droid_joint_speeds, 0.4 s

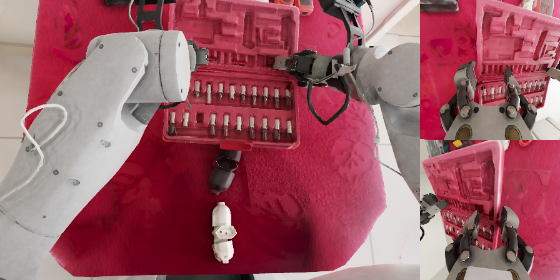R joints -67 -77 65 -106 -57 33 76, 453 -58 102, 45 40 -80, 4 -90 -42, 46. L joints 64 -63 -59 -107 46 36 -66, 463 128 99, 50 -27 -82, -3 -96 29, 58. Camera 154 192 707, 25 -17 -95, -2 -99 17

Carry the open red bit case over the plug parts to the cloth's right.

[-0.09, 0.30, 0.23, -0.07, 0.34, -0.19, -0.02, 0.64, -0.13, -0.26, 0.27, 0.09, 0.22, 0.26, -0.01, 0.55]
